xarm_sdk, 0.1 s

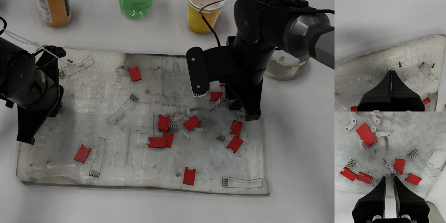R 364 -155 23, -4 -1 -100, 99 13 -4, 13. L 340 142 27, 25 -12 -96, 94 -22 27, 0. Camera -3 4 710, 44 -6 -89, 0 -100 7
right.set_servo_cartesian([364.3, -154.6, 23.4, -177.6, 0.3, 97.8])
right.set_gripper_position(113)
left.set_servo_cartesian([340.2, 142.3, 27.2, 164.5, 3.0, 75.7])
left.set_gripper_position(0)

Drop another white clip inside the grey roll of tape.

right.set_servo_cartesian([364.3, -152.8, 12.4, -177.6, -0.3, 97.0])
right.set_gripper_position(119)
left.set_servo_cartesian([332.6, 147.9, 13.3, 166.7, 2.6, 75.9])
